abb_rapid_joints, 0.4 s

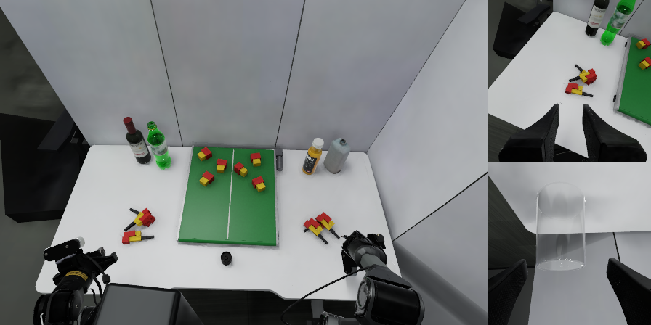R joints -11 85 -30 -63 47 -54, 192 -491 107, 2 -67 -75, 100 1 2, 91. L joints 7 19 -32 4 60 -19, 138 337 247, 69 17 -70, 36 -92 13, 28. Camera -88 -39 1027, 57 0 -82, 4 -100 3
T_ROB_R: MoveAbsJ [-10.8,85.1,-29.6,-63.5,47.3,-53.9], vmax, fine, tool0;
T_ROB_R: g_MoveTo 91.5;
T_ROB_L: MoveAbsJ [6.8,19.0,-31.8,4.5,60.0,-18.8], vmax, fine, tool0;
T_ROB_L: g_MoveTo 27.9;

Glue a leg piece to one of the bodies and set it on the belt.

T_ROB_R: MoveAbsJ [5.3,71.2,-34.7,-46.8,46.8,-61.3], vmax, fine, tool0;
T_ROB_R: g_MoveTo 92.1;
T_ROB_L: MoveAbsJ [25.7,53.5,-40.6,-13.9,61.7,-32.4], vmax, fine, tool0;
T_ROB_L: g_MoveTo 26.6;
